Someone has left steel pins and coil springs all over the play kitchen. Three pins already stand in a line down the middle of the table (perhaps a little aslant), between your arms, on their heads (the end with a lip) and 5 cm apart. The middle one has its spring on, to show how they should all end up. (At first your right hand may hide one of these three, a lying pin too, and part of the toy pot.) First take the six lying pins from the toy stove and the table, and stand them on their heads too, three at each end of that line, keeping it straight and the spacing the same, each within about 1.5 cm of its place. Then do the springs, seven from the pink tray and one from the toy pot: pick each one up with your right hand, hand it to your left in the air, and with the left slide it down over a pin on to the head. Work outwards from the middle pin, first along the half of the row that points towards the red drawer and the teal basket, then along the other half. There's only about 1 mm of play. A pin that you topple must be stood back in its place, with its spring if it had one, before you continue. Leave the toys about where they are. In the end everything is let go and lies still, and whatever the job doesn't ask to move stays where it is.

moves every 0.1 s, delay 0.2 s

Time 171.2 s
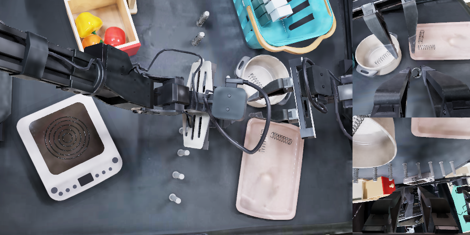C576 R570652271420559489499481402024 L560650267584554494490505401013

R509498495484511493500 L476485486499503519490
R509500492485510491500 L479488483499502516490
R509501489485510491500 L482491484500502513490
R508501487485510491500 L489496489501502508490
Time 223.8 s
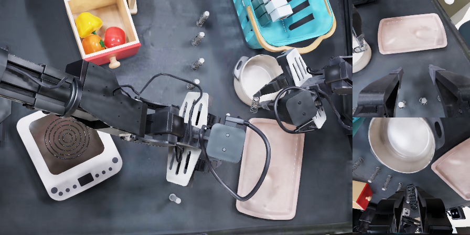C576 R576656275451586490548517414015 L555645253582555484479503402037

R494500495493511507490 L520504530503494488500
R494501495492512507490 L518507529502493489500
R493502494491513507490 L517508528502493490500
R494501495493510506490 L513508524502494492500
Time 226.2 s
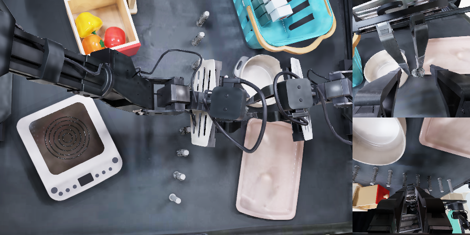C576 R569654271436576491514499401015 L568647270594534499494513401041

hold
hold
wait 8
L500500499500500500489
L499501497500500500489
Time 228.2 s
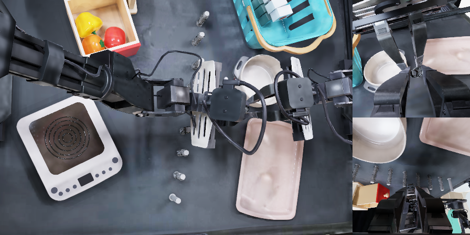C576 R568653271436576491514499401014 L568647270594533499494514401013

R501501500500500500508
hold
hold
hold
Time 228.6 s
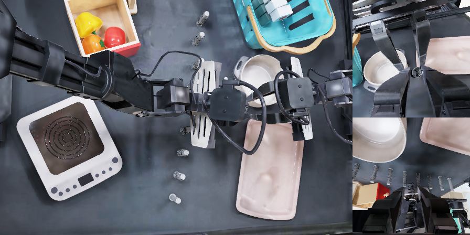C576 R568653271436576491514499401024 L568648270594534499494514401013

R507497500 L493501495499502504490
R511492501 L487501490498503507490
R519486502 L480498479497505510490
R525485502 L477494470497507512490
R521489502 L482494474498507509490
R521492503500500499510 L483493473498507509490
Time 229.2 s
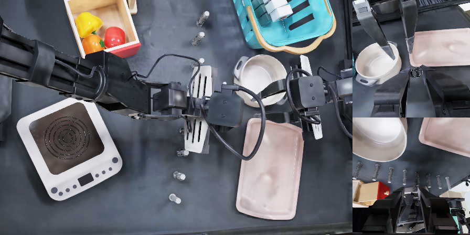C576 R573649271435576490514500401024 L562649263589544493488510401013

R524493503500501499510 L482492471499507509490
R525492503500501499505 L482491467499508509490
R522494503 L483488464499509508490
R520496503 L484487465500509508490
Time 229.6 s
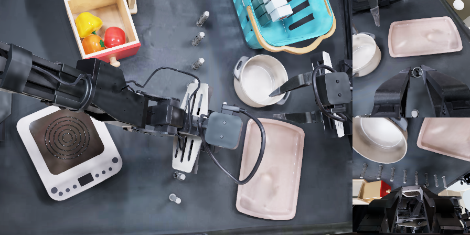C576 R581645272435575490514500401033 L555650252582555484478505403013

R518498502 L485486465501509508490
R511500502 L484487464501509508490
R505502502 L485487465500508508490
R503504501 L487487469499506507490
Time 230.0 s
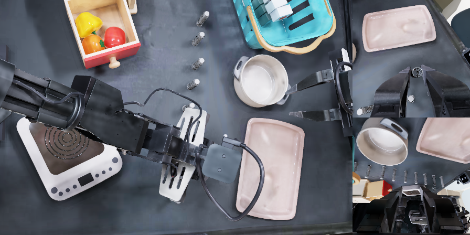C576 R586642273435575490514500401033 L549649240572565477466504406013

R502503501 L493488478500504504490
R502503501 L495489482500503503490
R501503502 L496490484500503502490
R501502501 L497492486500503502490
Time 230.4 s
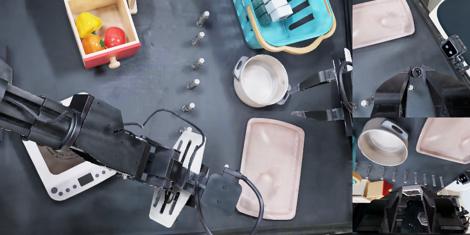C576 R587642273435575490514500401033 L544648231564572473460501408013

R501503501 L498492487500502501490
R500502501 L499494489500502501490
L500494491
L500498493500501501490
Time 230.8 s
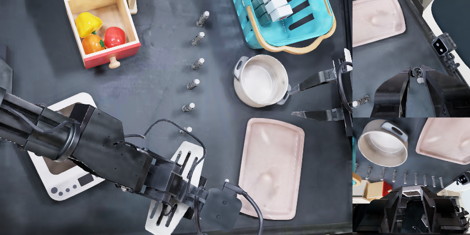C576 R587643273436576490514500401033 L542648227561574471457500410013

L501500494500501501490
L501501493501501501490
L502501494
L503498496
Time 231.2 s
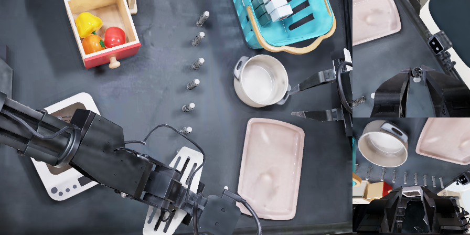C576 R587643273436576490514500401033 L541649225559575471456500410013

L503497498
L504495499
L504495498
L504495499
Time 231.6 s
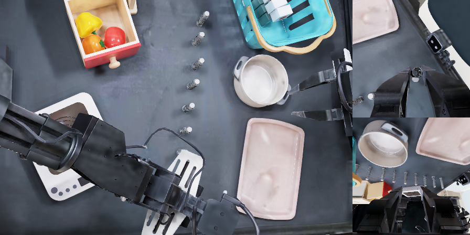C576 R587643273436576490514500401033 L541650224558576471455500411013

L504496498
L503497499
L502498499
hold
hold
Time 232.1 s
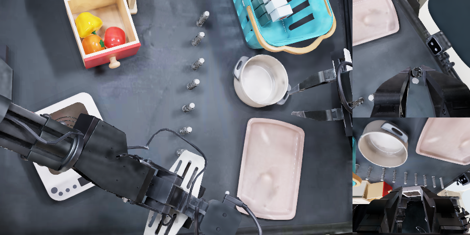C576 R587643273436576490514500401033 L542649224559575471455500411013

hold
L497501502498500501490
L493503501497500502490
L490505503496500502490
L489507506496500502490
L492504508496499502490
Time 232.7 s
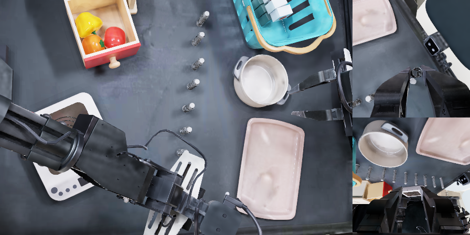C576 R587643273436576491514500401033 L540650222557575468454497411013

L495504508497498501490
L496506507
L496506506
L496507506
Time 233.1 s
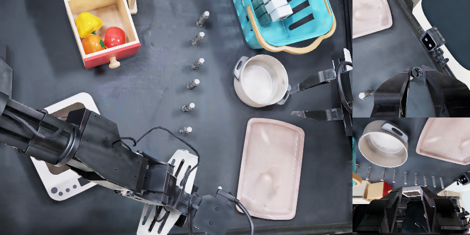C576 R587643273436576491514500401033 L539652223557575465454493411013

L497509506
L498508506
L497508506
L497509506
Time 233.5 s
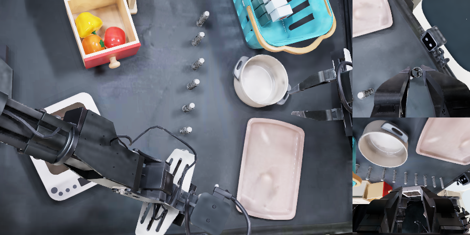C576 R587643273436576491514500401033 L539652223557574465455493411013

L497508506
L497508506
L497507506
L497506506
